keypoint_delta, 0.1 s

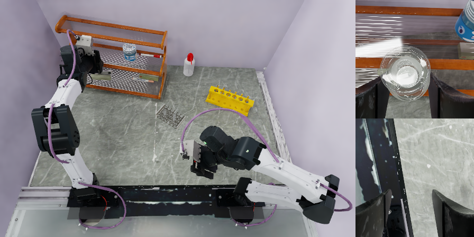R 124 786 257, -57 82 6, 11 0 99, 56. L -331 738 725, 15 32 94, 99 -1 -15, 48. Camera 948, 5 86 51, 100 -6 0

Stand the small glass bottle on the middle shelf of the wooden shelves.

R500500500500500495500500504 L503505520456500507545499493
